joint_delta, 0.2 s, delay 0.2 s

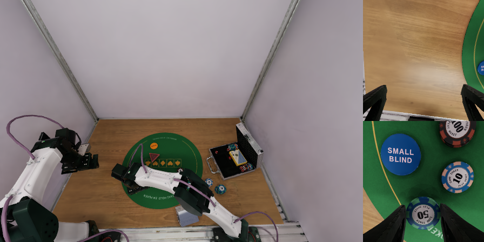R joints 67 136 115 -58 9 46, 219 147 35, 20 11 -97, 35 -94 -3, 39. L joints 17 83 73 -70 1 7, 267 384 159, 16 3 -99, 17 -99 0, 88. Camera -64 -50 817, 69 -3 -72, -3 -100 1

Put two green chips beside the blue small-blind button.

R511522514497526517497 L500500500500500500501
